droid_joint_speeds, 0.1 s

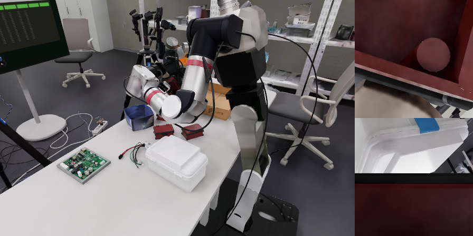R joints -64 -34 48 -83 -108 77 39, 259 57 293, -51 66 -54, -85 -31 42, 73. L joints -11 36 1 -115 -72 -61 114, 319 88 363, 26 -95 -18, 64 31 -71, 45. Camera -332 924 745, 46 -71 -53, -84 -54 0

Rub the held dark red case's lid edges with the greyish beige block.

[-0.03, -0.01, 0.00, -0.02, 0.00, 0.01, 0.05, 0.64, -0.12, -0.01, 0.00, 0.23, 0.06, -0.07, 0.12, 1.00]
